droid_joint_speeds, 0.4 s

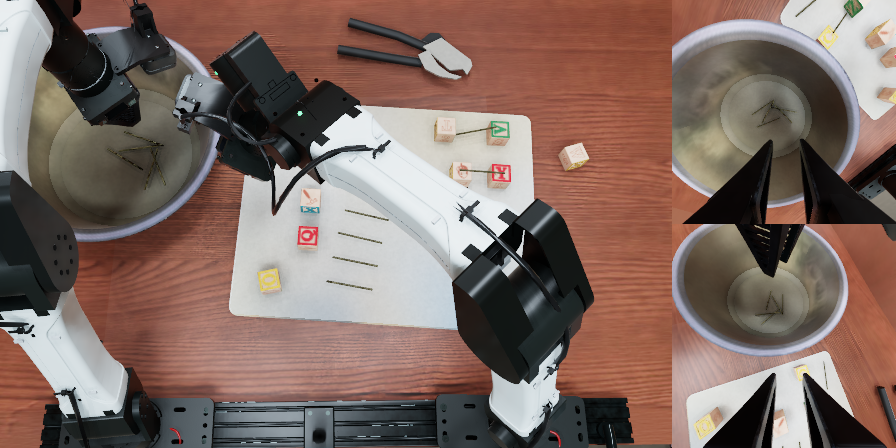R joints 44 113 94 -36 -8 -27, 358 116 166, 32 48 -81, 93 -34 17, 26. L joints 5 117 111 -83 7 59, 395 262 173, 3 -12 -99, -82 -58 5, 27. Camera 16 -7 856, 31 -1 -95, -1 -100 1

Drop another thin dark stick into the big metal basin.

[-0.14, -0.32, -0.36, -0.17, 0.00, -0.29, 0.73, -0.36, 0.13, 0.16, -0.02, -0.03, 0.12, 0.73]
